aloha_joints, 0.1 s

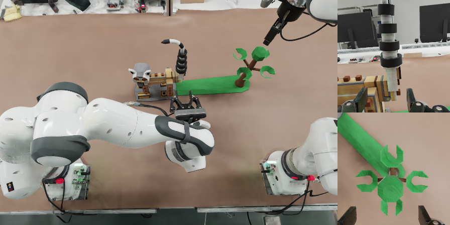R joints 86 -34 -56 -118 -27 97 -10, 458 -391 387, 0 2 -100, 77 -64 -1, 86. L joints -72 36 -18 -108 91 85 -138, 309 -46 201, 98 8 -16, 7 -100 -7, 57. Camera -94 18 1032, 35 1 -94, -1 -100 -1
[-1.255, 0.624, -0.308, -1.888, 1.592, 1.479, -2.409, 0.66, 1.497, -0.602, -0.976, -2.061, -0.474, 1.699, -0.179, 1.00]

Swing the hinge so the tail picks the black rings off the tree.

done
